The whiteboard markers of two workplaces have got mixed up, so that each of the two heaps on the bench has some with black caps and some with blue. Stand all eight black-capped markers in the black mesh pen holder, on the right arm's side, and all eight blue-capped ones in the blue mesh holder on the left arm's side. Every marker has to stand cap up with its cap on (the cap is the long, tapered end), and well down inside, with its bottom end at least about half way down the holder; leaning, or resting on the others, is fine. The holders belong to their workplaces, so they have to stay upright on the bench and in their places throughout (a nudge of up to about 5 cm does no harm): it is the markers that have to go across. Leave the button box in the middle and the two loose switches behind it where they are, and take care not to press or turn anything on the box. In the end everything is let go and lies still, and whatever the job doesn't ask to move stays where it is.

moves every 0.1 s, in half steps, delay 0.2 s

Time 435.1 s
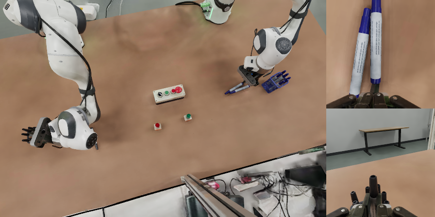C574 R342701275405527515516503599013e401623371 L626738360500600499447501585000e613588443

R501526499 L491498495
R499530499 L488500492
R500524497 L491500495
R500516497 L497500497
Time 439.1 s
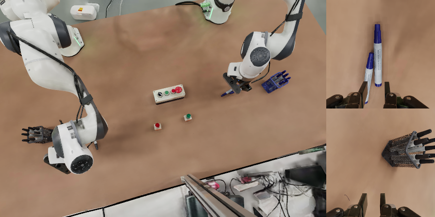C574 R382713267440574529440434545024e385629355 L609722349520597512448500585030e602588441

R531508493517478475500 L478498485505500491500
R529508492516478474500 L478498488505500491500
R529508492515478475500 L481498485505500491500
R531506493513478474500 L481498485505500491500
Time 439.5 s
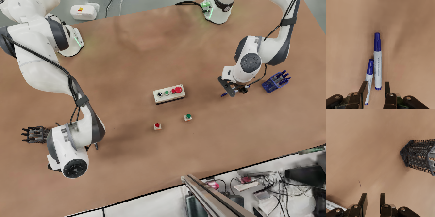C574 R388715266450581530422442525024e382631353 L605722347526595516447500585030e599591437

R531508493512478476500 L480500487504500493500
R529508492512476476500 L481498485505500494500
R531508490510476474500 L480498487507500493500
R529510492510476474500 L481498485505500491500
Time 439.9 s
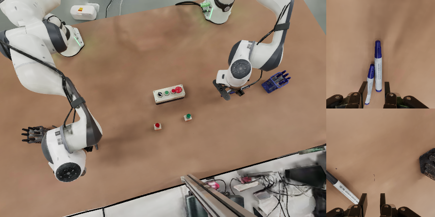C574 R395716265460586531410457505024e379633351 L601721344531593519447500585030e596594433

R528508490509476473500 L478502485505500491500
R529508492509476473500 L480502487505500491500
R518504495505486486500 L488500489
R515506495502488489500 L488500492503500497500
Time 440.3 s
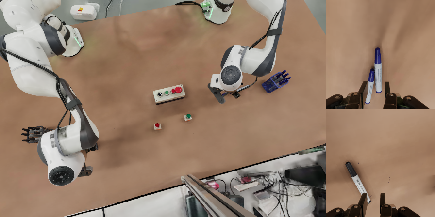C574 R401718263472591531404476485024e377636349 L597721342537590523447500585030e592598430

R520506496502484486500 L491500495503500497500
R520504496504484484500 L487502491504500496500
R507500498503492491500 L487504493
R508502497503492491500 L493504496
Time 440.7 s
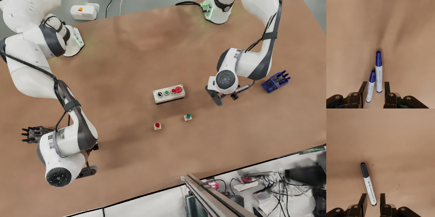C574 R405720262478593531405487473024e376637349 L595721340540588525447500585030e590601427

R513506498502490489500 L496502496501500499500
R514508497501488487500e493492499 L491504495503500497500
R513508495501488487500 L487504493504500496500
R508502500500492492500 L491504495
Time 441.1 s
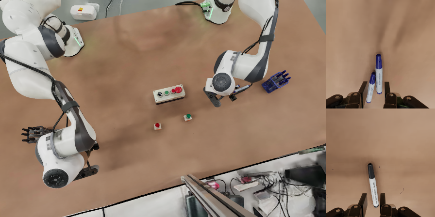C574 R407721262483593532406495466024e375638348 L593721339541587526447500585030e589604426

L497502497
Re500496500
Re501506499
Re501508499
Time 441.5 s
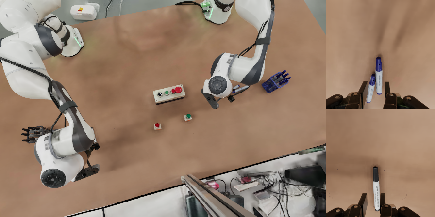C574 R409721261487594531408500462024e374636348 L592721338543586527447500585030e588606424

Re501508499
R497528509e500492503 L509526508
R494548516e500484506 L519546515
R494546516 L519544512
R495528512e500492503 L516530506
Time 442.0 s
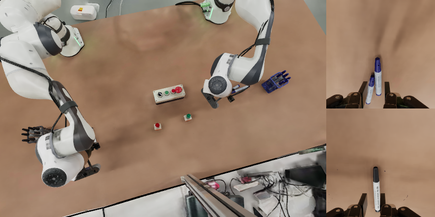C574 R409725262487594531408500462024e374635348 L593724340543586528447499585030e588606424

R497520509e500496500 L513520504
R496528510e500500500 L514526508
R497526509 L514526505
R497514506 L509514503
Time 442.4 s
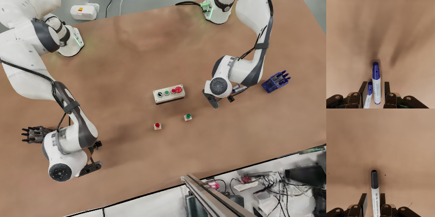C574 R407732265486594531408499462024e374632349 L596731342543586528447499585030e589607423

R499508504 L507510501
R499510504 L506512503
R497514506 L509514503
R497514506 L509514503
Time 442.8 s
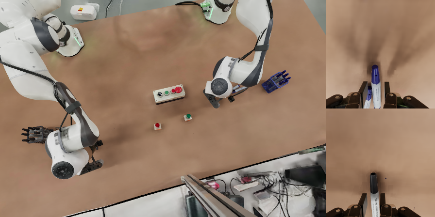C574 R407735266487594531408499462024e374631349 L598734343543586528447499585030e589608423

R499508504 L507510501
R500502503501500501475 L504506501499502499470
R500502503501500501475 L503504500499502499470
R500502500500500500478 L503502500500500500473
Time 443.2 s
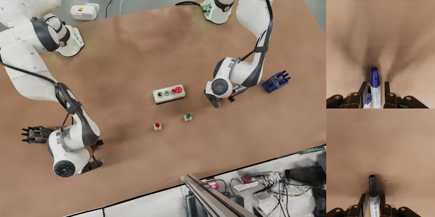C574 R407738267486594531408499462023e374631349 L599737343543586528447499585028e590608422

R499502499500500500486 L501500499500500500482
R499502499500500500486 L501500499500500500485
R499502499500500500486 L500500500500500500485
L500500500500500500485
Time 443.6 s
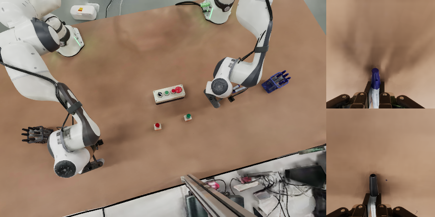C574 R407738267486594532408499462013e374631349 L599737343543586527448499585015e590607423

R499466499499502501490 L503462500497496497490
R497430500499506504490 L504424501493490496490
R487424502496516510490 L514422505487480493490
R479448505495524517490 L520452511483474489490
R473482505494526519490 L526488510481472488490
R476480502492526517490 L523484505480472489490
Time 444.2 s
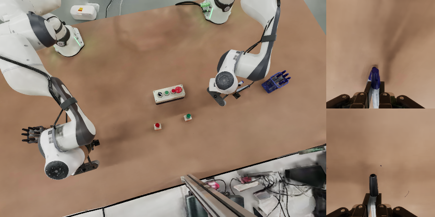C574 R405726266484594531405494470013e374626351 L601724343543586525439508579015e591601427

R476468502491526516490 L524470506480472489490
R475470504492526517490 L529470507480472489490
R475478504491526519490 L526480508480472489490
R476478502491526519490 L524480506480472489490
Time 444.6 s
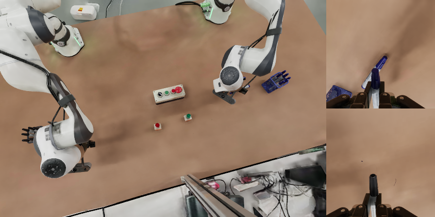C574 R399722266479593529402481491013e375621353 L606720344545586523424523561015e591597431

R475472504489526517490 L527476506478472491490
R473472502489526515490 L527474506478472491490
R472474504489526515490 L527476509478472491490
R473476502488526516490 L526480508478472491490
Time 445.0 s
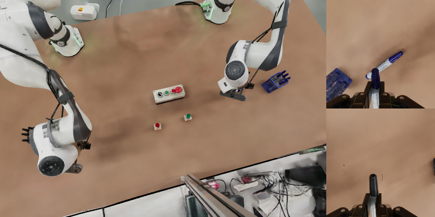C574 R394717266472592527406468512013e376618356 L612715345547586519416537539015e591593435

R475476504488526516490 L526480508478472491490
R475476504488526516490 L529478507478472491490
R473476502488526516490 L530476506478472491490
R473478502486526517490 L527478506477472492490
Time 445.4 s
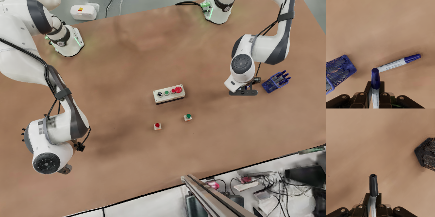C574 R388713266467591525415460533013e376614358 L618711346548586516412547513015e592590439

R475476504485526516490 L527478506477472492490
R473476505486524515490 L527478506477472492490
R470476502485524513490 L526478508479472494490
R470478502485526516490 L526480508479472494490
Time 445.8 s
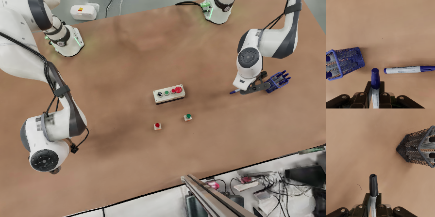C574 R383708266461589523428455553013e377611361 L624706347550586513415551486015e593586443

R475478504484524515490 L529480507476472494490
R475476504485524513490 L529478507476472494490
R472476504484524515490 L529478507477472495490
R470478502484524515490 L529478507479472494490
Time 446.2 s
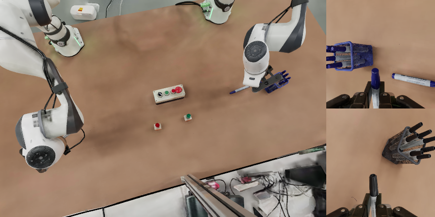C574 R377704266456587521445455570013e378607364 L630701348551585509424550459015e595584446

R475478504482524513490 L527480506477472495490
R472476504482524513490 L526480508477472495490
R469476504482524513490 L529478507477474495490
R473480502482524513490 L529480507477474495490
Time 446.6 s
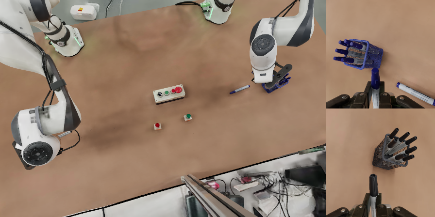C574 R371699266451585519464461584013e378605366 L635697350552585506437544436015e596581450

R475480504481522512490 L527482506476472497490
R472478504481522512490 L529480507476472497490
R470478505481524512490 L530480506476472497490
R470480502481524512490 L529482507476472497490
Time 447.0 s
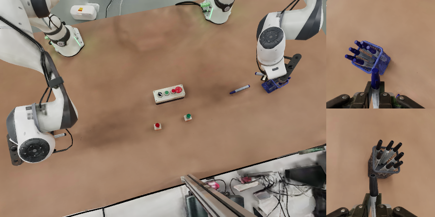C574 R364695266446583516483470594013e379602369 L642692351554584503454532417015e598579454

R472480501479522513490 L530482506476474497490
R472480504478522512490 L530480506476474497490
R479484505485516508490 L521486506482480499490
R485490505490510505490 L516492504489486500490
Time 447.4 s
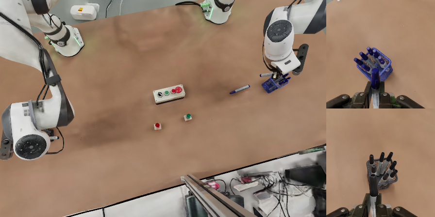C574 R358691266441580514502485599013e379600371 L648688352555583499473517405015e600578458

R486494503490508505490 L511496502489488500490
R489494503490508505490 L513496501490490499490
R489492503492508506490 L514494502490490499490
R492494503496506504490 L507498504494494500490
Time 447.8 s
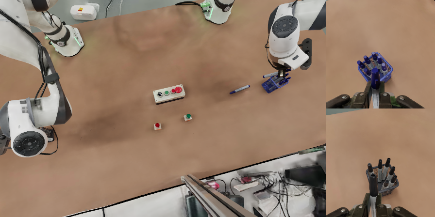C574 R355689266439578512511493599013e380599373 L651686352555583498484508402015e601577460

R497498503 L501498501
hold
hold
hold
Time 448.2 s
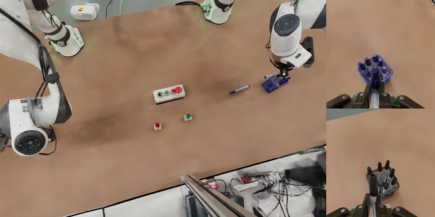C574 R353689266438577512514496599013e380598373 L652686353555583497488505401015e601577460

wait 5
R492500503502500513490 L511502500498500485490
R483502503505500527490 L520504499496500469490
R483506501506500535490 L521508498496500461490
R484506499506500535490 L521506495496500463490
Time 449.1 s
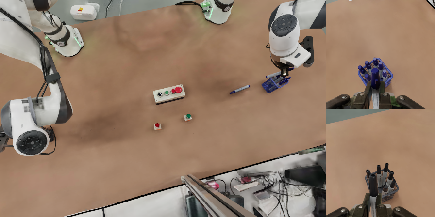C574 R352688267434574513515496599013e381600373 L654685353561579496487505401015e601577460

R479498499506500535490 L525502496496500463490
R479498499504500534490 L525502496496500463490
R483502498504498534490 L523504496496500463490
R483502501507498534490 L523504496496500463490
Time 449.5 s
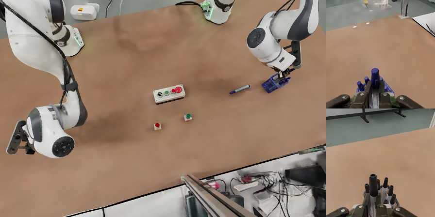C574 R348689268417554516516496599013e389610370 L659686353580560493488505401015e598579455

R483500501507500534490 L514528497496500480490
R482502499504500534490 L504554496
R487526496501500520490 L503556497
R497550497 L506546497
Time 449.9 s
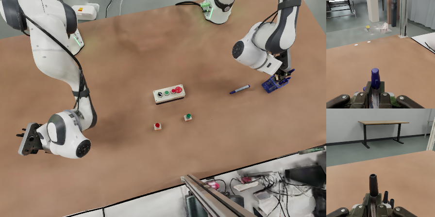C574 R344689269407531517517495598013e395620367 L661691352590543492488505401015e594583447

R500558497 L500536494
R498554496 L501530496
R498548496 L503524497
R500536497 L503518497
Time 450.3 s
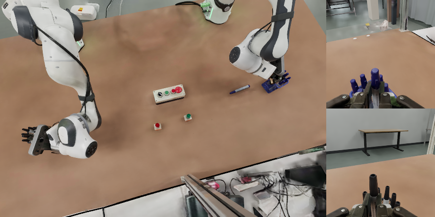C574 R344698269405526517517496598013e397627365 L662700352589544492489505401015e592587442

R500526497 L501518496
R500522497 L501520496
R500522497 L501520496
R499520499 L503518497
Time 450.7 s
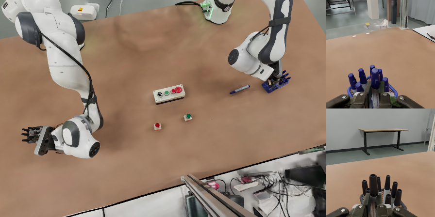C574 R344705269405526517517496598013e397631363 L662704352589544492489505401015e592589440

R499518499 L501514496
R500516497 L501516499
R500512497 L500510497
R499512499501500499514 L501508496500500500514
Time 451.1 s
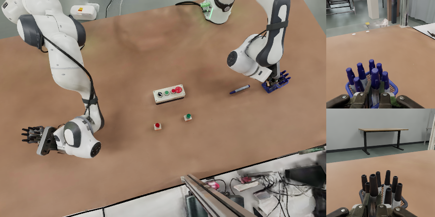C574 R344708269405526517517496598013e397633363 L662707352589544492489505401015e591591438

R499510499501500499512 L501506496500500500510
R499508499501500499512 L503506497501498499510
R500506497 L501504499
R500506497
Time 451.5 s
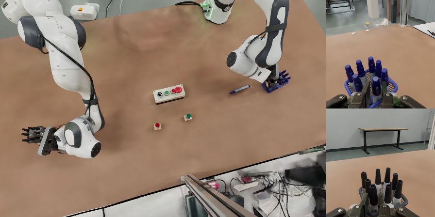C574 R344709269405526518517496598022e397634362 L662709352589544492488505401023e591591437

R499504499
R499504499
hold
hold
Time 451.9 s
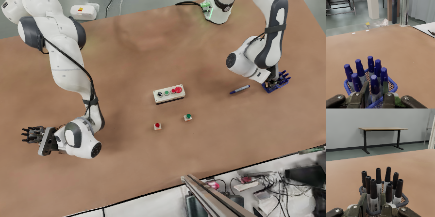C574 R344710269405526518517496598025e397634362 L662709352590544492489506401025e591592436

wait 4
R503498500 L475484501504504501500
R507496498 L451468503511506502500
R507496498 L451462506510504501500
R508496500 L468480505520506502500
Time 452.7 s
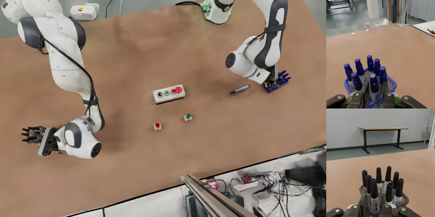C574 R344710268405526517517496598025e396635362 L659708352589544492487508401025e590591437

R508496500 L477504501531512505500
R510494501 L473506497534514507505
R510492501 L473502494534514507505
R510494501 L477502498534514507500
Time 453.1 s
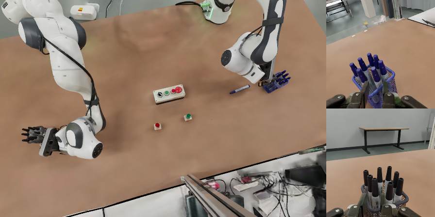C574 R346709268405526517517496598025e397635362 L651705352588547494480525405025e590589440

R511494500 L479502497533516509500
R513494501 L476504497533516509500
R511494500 L476504497533516509500
R511492500 L477504495533516509500
